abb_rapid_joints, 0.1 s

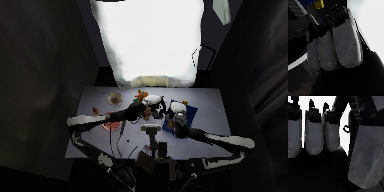R joints -4 -46 16 105 75 -132, 345 -107 230, 26 70 -67, -93 37 2, 14, tips 34 94 73, 35 53 77, 22 77 10, 38 76 -3, 52 74 -17. L joints 3 -63 36 -118 -33 144, 340 -71 258, -35 -81 -46, 93 -37 -5, 54, tips 31 -108 76, 32 -28 79, 21 -71 12, 36 -70 -1, 51 -70 -13. Camera -127 9 1200, 53 3 -85, 4 -100 -2
T_ROB_R: MoveAbsJ [-4.5,-45.5,15.9,104.9,74.6,-131.7], vmax, fine, tool0;
T_ROB_R: g_MoveTo 14.2;
T_ROB_R: Set_thumb [33.8,94.3,73.0];
T_ROB_R: Set_index [35.2,53.4,76.9];
T_ROB_R: Set_middle [22.3,77.3,9.7];
T_ROB_R: Set_ring [38.3,75.8,-3.0];
T_ROB_R: Set_little [51.8,74.1,-17.4];
T_ROB_L: MoveAbsJ [2.7,-62.9,35.6,-118.1,-33.3,143.7], vmax, fine, tool0;
T_ROB_L: g_MoveTo 54.3;
T_ROB_L: Set_thumb [30.7,-108.2,76.5];
T_ROB_L: Set_index [31.9,-27.9,79.5];
T_ROB_L: Set_middle [21.3,-70.9,11.7];
T_ROB_L: Set_ring [35.6,-69.9,-0.6];
T_ROB_L: Set_little [51.1,-69.6,-12.6];

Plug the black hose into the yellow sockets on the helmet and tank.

T_ROB_R: MoveAbsJ [-4.5,-45.6,15.9,104.9,74.7,-131.6], vmax, fine, tool0;
T_ROB_R: g_MoveTo 36.4;
T_ROB_R: Set_thumb [33.3,100.1,74.5];
T_ROB_R: Set_index [35.3,48.6,78.6];
T_ROB_L: g_MoveTo 10.3;
T_ROB_L: Set_thumb [30.7,-108.3,76.5];
T_ROB_L: Set_index [31.9,-27.8,79.5];
